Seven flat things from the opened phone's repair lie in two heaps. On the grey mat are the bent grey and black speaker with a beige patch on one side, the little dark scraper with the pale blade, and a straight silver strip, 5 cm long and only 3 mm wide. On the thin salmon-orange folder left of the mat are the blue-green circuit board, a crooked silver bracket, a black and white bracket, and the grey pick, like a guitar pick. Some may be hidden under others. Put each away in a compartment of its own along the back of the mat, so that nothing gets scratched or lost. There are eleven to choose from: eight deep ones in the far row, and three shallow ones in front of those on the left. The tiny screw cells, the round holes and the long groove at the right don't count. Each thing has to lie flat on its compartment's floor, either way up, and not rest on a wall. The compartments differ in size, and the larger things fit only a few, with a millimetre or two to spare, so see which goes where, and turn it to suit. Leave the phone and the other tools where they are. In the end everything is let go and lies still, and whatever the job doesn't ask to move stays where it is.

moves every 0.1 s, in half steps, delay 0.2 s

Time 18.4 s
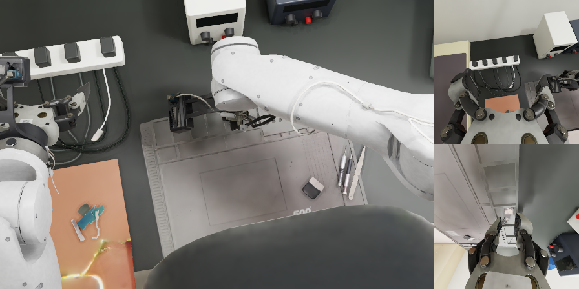C581 R505765302501600495490505599028e569666272 L430700305497553585600500504121e443699182

R551490457500474498500
R556492452500472500500
R558494452500472500500
R556496452498474500500
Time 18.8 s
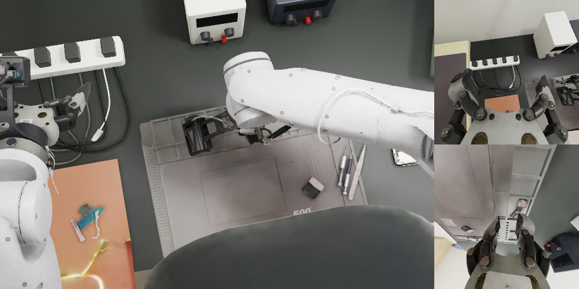C581 R513762295502600496472504596035e579664273 L430700305497553585600500504121e443699182

R554496451498474500500
R556498454500474498500e560498483
R556500452500474498500e559498479
R555502447498476500500
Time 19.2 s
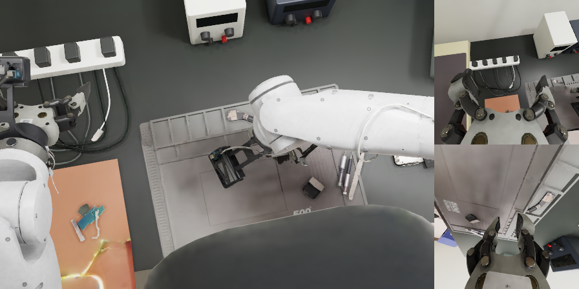C581 R524761285502600496454504589035e592662272 L430700305497553585600500504121e443699182

R555502447498474500500
R535502468498486500500
R530502471498488500500
R532502470500484500500
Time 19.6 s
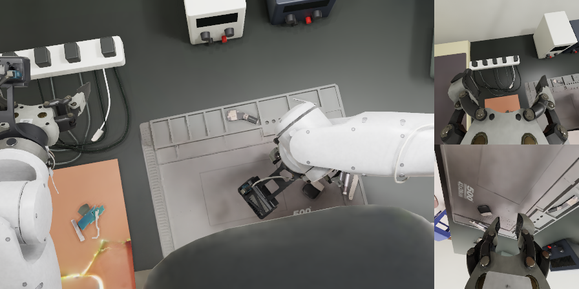C581 R535761276503600497439505579035e602661268 L430700305497553585600500504121e443699182

R537504466498484500500
R522502480498490500500e512482502
R517504485500492498500e505482505
R516504489502492498500
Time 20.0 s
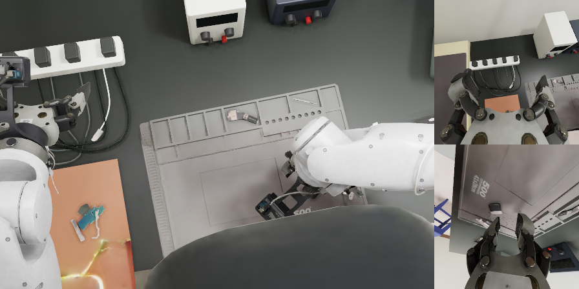C581 R541762271503600497432505573035e607659266 L430700305497553585600500504121e443699182

R516506483500492500500
R515506487498494500500
R513506486498494500500e501486504
R512504488500494500500e499484506
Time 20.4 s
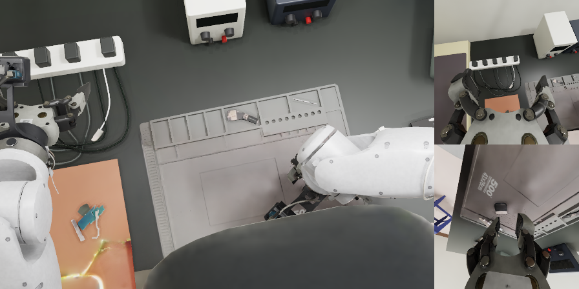C581 R543762270504600498428504570035e609657266 L430700305497553585600500504121e443699182

R512502490500492498500
R510502490500494500500
R507502493
R505502497
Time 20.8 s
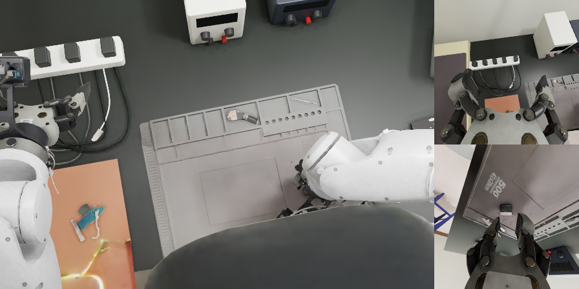C581 R546763267504600497425505566035e609655266 L430700305497553585600500504121e443699182

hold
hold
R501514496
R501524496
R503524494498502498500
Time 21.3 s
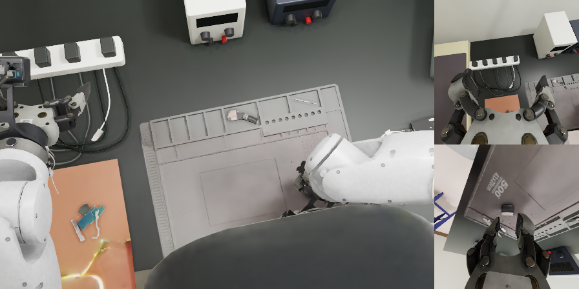C581 R547764267503600497425504566035e610655266 L430700305497553585600500504121e443699182

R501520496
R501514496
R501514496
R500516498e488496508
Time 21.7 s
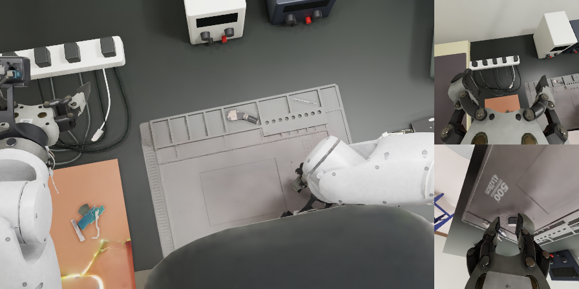C581 R547768266504600497425505566035e608657266 L430700305497553585600500504121e443699182

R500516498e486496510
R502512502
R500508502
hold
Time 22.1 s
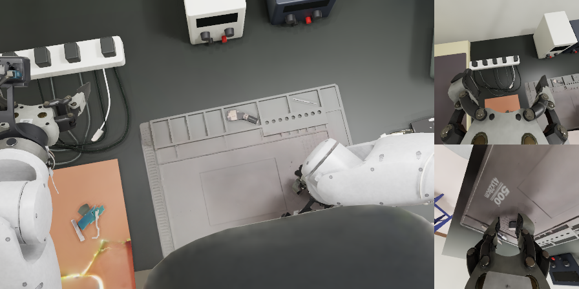C581 R547770266504600497425505566035e607658267 L430700305497553585600500504121e443699182

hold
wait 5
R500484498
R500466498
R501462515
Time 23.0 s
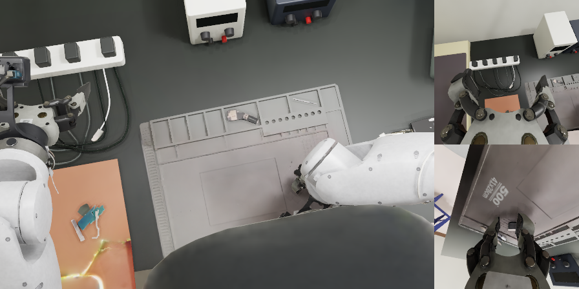C581 R547771266504600497425505566035e606658267 L430700305497553585600500504121e443699182

R502466533502498502500
R501478535
R501488527
R502494521e492480511
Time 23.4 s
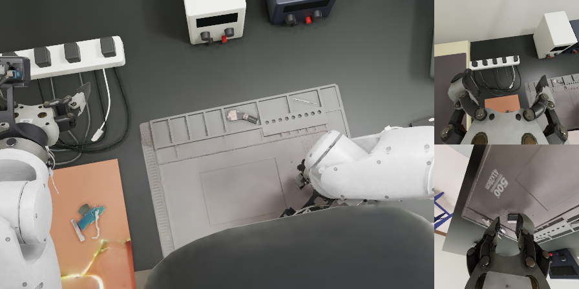C581 R547765268504600497424505565035e608654268 L430700305497553585600500504121e443699182

R502494521e489478514
R503494519502498498500
R501496516
R499498508
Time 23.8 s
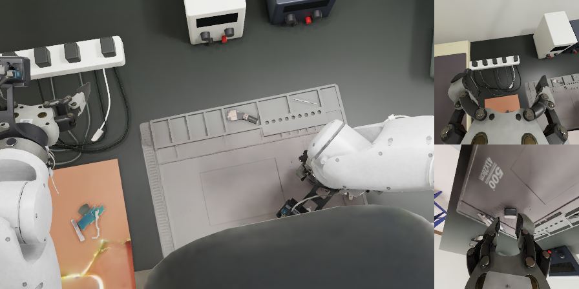C581 R548764272504600497424505565035e607651269 L430700305497553585600500504121e443699182

R499498504
hold
hold
hold
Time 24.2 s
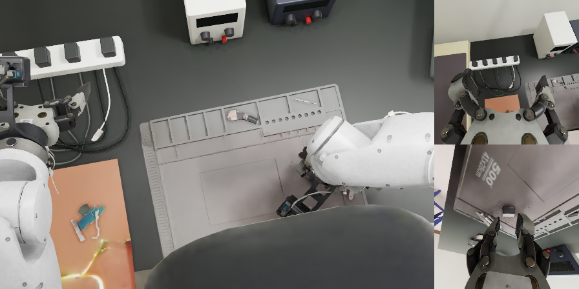C581 R548764273504600498424505565035e607651269 L430700305497553585600500504121e443699182

R500510502
R500520502
R502522500
R500520498
R500514498
R500512498e488496508
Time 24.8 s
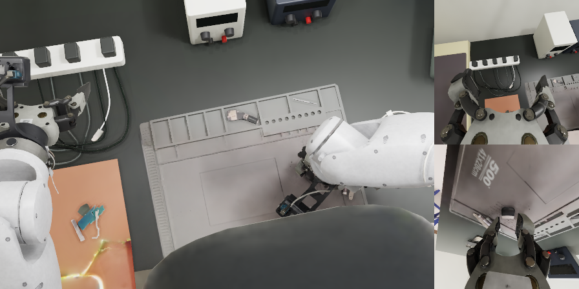C581 R548767274504600498424505565035e606652270 L430700305497553585600500504121e443699182

R500514500e486496510
R502514502
R500512500
R500508498
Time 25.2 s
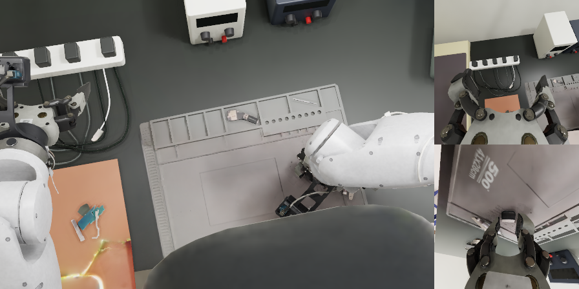C581 R548770274504600498424505565035e604652271 L430700305497553585600500504121e443699182

hold
hold
hold
R500500500500502500488
